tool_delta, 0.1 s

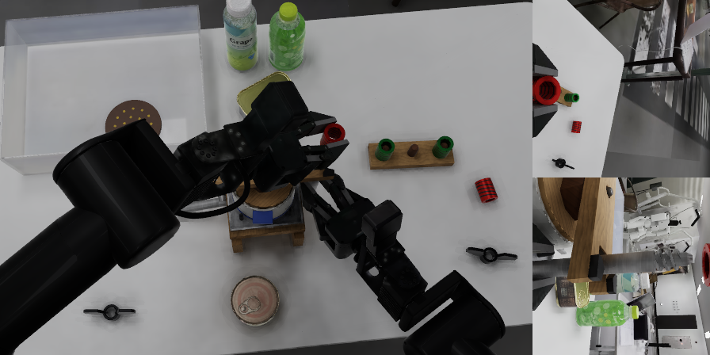R 73 919 318, -56 17 81, 83 7 55, 24. L 82 753 322, 78 48 40, 44 3 -90, 28. Camera 1034, 0 94 33, 100 0 0

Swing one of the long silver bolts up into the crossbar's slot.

R500500500500500500500 L491499498500500499485
